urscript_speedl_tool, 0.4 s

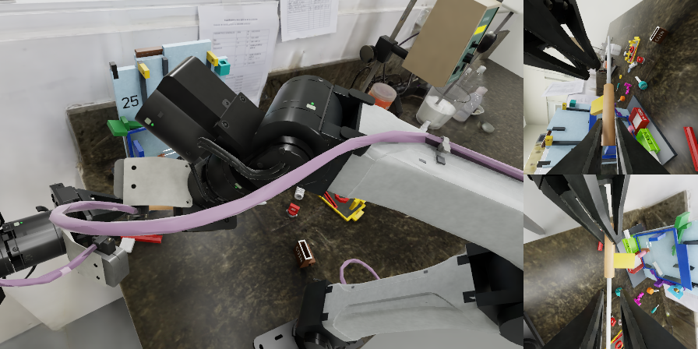R -39 348 246, -38 86 35, -17 -44 88, 17. L -111 382 245, 77 17 62, 5 94 -32, 13. Camera 597, 15 74 66, 98 -20 0

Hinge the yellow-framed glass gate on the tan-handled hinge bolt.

speedl(in_tool([0.004, 0.002, -0.005, -0.02, 0.02, -0.01]), a=5) # right
rq_move(208) # right
speedl(in_tool([0.001, 0.001, 0.000, 0.00, 0.00, 0.00]), a=5) # left
rq_move(255) # left
